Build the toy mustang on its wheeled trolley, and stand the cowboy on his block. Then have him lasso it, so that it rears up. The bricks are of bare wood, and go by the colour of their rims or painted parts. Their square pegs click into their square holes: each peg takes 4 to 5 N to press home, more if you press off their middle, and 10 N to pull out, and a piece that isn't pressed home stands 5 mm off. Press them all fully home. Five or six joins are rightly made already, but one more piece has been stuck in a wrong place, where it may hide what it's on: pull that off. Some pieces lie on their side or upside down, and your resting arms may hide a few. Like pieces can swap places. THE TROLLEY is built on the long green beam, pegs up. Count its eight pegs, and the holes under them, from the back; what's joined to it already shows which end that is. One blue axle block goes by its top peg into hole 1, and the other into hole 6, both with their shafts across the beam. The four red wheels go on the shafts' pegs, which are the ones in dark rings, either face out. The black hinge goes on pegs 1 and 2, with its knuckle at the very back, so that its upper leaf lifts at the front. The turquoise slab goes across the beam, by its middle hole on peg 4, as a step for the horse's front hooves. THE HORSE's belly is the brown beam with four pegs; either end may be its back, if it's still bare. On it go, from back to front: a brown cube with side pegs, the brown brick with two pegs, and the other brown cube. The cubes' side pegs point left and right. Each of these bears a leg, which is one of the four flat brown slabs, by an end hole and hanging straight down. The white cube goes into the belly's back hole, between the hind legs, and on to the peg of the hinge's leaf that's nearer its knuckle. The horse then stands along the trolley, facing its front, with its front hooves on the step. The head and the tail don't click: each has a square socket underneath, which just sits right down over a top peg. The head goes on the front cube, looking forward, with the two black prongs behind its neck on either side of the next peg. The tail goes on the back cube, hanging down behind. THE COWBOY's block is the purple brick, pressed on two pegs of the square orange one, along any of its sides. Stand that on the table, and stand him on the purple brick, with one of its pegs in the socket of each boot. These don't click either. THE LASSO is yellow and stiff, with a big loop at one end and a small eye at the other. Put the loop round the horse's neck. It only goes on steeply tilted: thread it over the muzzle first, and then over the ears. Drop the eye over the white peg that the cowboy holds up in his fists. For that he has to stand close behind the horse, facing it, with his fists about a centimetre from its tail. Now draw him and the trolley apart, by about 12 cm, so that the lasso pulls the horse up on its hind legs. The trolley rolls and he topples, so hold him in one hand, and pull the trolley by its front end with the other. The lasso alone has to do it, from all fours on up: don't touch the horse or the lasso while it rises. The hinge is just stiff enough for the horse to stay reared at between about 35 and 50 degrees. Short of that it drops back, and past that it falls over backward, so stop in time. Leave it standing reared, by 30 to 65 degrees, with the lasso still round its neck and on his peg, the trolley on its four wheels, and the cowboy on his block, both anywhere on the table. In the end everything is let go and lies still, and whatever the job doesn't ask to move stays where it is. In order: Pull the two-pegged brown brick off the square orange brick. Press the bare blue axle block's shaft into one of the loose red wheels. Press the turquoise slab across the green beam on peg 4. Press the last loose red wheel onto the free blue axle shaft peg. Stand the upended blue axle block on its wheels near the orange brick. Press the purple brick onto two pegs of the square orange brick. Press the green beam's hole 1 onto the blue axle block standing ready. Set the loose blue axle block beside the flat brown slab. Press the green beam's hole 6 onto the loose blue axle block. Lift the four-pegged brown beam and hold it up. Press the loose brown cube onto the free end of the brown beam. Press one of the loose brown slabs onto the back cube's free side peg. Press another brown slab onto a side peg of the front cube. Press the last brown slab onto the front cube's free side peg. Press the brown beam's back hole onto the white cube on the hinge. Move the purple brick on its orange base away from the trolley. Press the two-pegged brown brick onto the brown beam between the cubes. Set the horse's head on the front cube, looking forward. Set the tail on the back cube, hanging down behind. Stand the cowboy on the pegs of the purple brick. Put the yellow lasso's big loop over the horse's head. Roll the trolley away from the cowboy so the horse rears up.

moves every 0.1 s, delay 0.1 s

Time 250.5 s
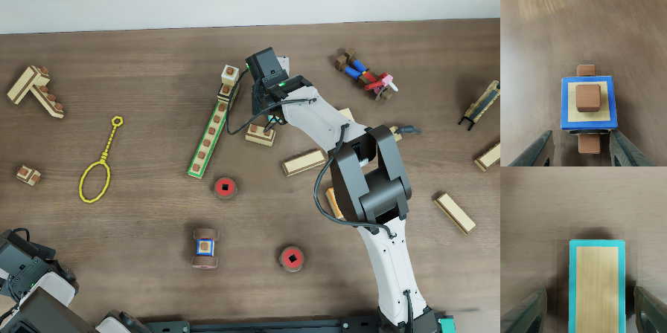C570 R513724377501588548600500499054 L377721277429568517524502597035

R502494510
R502494510
R502494510
R502494510
R502494510
R502494508
R501495505
R499497502
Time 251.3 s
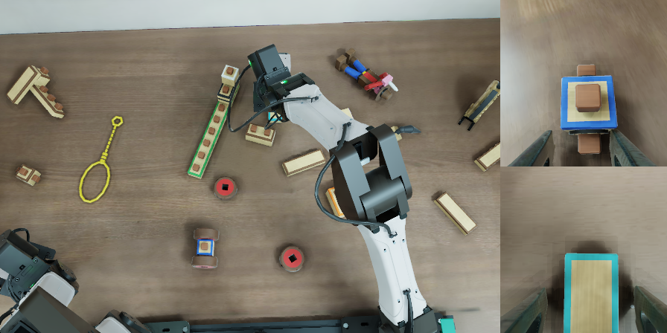C570 R514723379500587549600500499054 L377722277429568517524502597035

R498498501
R498498501
R498498501
R498498501
R498498501
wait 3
